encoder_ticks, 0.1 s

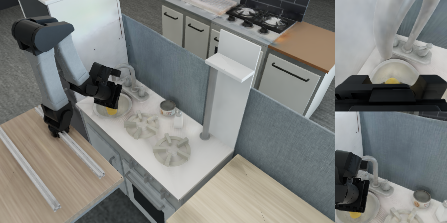R joints 13 93 12 33 -9 -7, 250 77 -5, 61 29 -74, 40 -92 -3, 43. Camera -179 -695 796, 50 51 -70, 71 -70 0
2194,3103,2184,2421,1951,1968,43

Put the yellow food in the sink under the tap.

2201,3171,2178,2516,1978,1984,28
